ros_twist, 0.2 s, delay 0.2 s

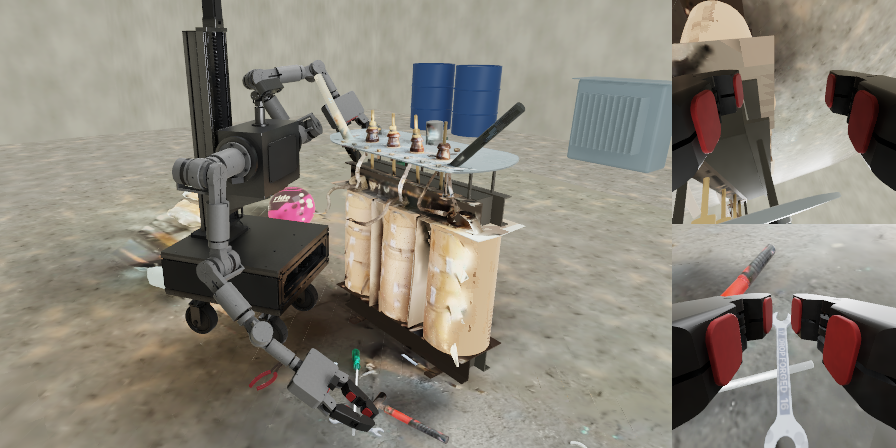R 599 -465 49, 84 5 -54, 2 -100 -7, 42. L 298 464 706, 55 0 -84, 51 79 33, 106. Camera 945 -1737 1199, -32 88 -34, 94 34 0

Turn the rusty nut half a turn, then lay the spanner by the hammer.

right_twist: {linear: {x: -0.062, y: -0.001, z: -0.002}, angular: {x: -0.07, y: -0.04, z: 0.04}}
right_gripper: {position: 0.038}
left_twist: {linear: {x: 0.000, y: 0.000, z: 0.000}, angular: {x: 0.00, y: 0.00, z: 0.00}}
left_gripper: {position: 0.106}
